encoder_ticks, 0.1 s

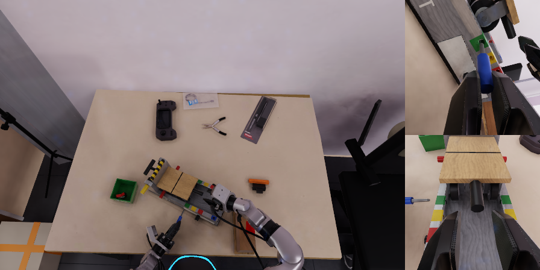R joints -80 -66 73 -3 77 17 22, 336 -23 139, 35 79 -50, 92 -40 0, 30. L joints -12 61 -64 -26 -111 -38 -18, 242 85 65, 84 -53 -6, -13 -31 94, 12. Camera 67 -24 1099, 48 3 -88, 5 -100 -1
1139,1295,2881,2009,2921,2241,2299,30,1916,2743,1322,1756,783,1615,1844,12

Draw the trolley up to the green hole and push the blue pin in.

1139,1295,2881,2009,2921,2241,2299,30,1909,2729,1346,1762,789,1640,1857,0
